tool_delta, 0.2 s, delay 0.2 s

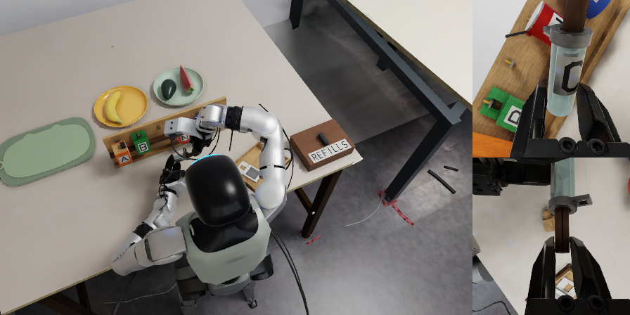R -121 966 634, -30 95 -2, 0 2 100, 12. L -192 1013 636, 5 6 100, 50 86 -8, 24. Camera 1104, 0 84 54, 100 -1 0

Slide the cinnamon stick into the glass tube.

R498501501500499501488 L498501500499499500476
